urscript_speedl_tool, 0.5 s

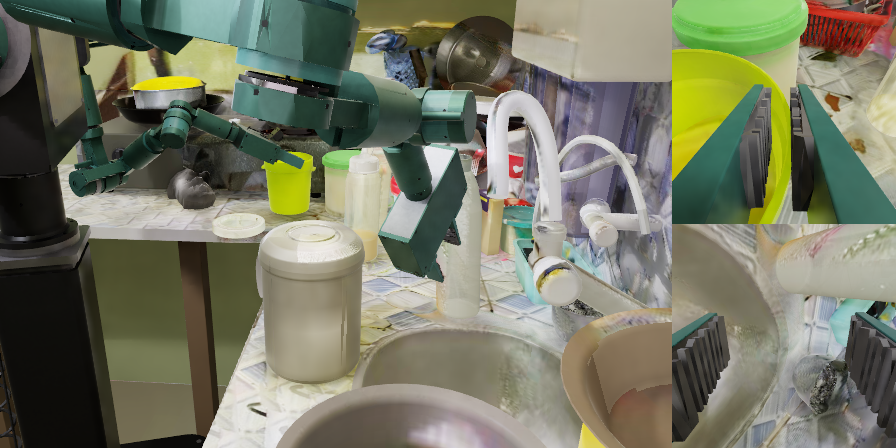R 158 338 784, 33 78 53, 46 -63 63, 56. L -94 344 1369, 83 46 32, 36 -1 -93, 9. Camera 503, 0 35 94, 100 0 0

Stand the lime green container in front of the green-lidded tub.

speedl(in_tool([0.000, 0.000, 0.000, 0.00, 0.00, 0.00]), a=5) # right
rq_move(77) # right
speedl(in_tool([-0.016, 0.003, 0.008, 0.00, 0.00, 0.00]), a=5) # left
rq_move(255) # left
